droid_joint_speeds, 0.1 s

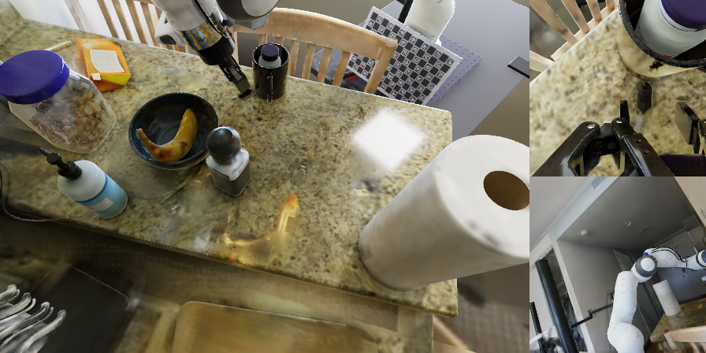R joints -3 29 -12 -85 5 94 -7, 588 -137 46, -33 6 -94, 18 98 0, 48. Camera 871 272 545, -30 -34 -89, -75 66 0

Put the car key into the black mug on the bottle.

[0.01, 0.00, 0.01, -0.16, 0.00, 0.16, -0.02, 0.45]
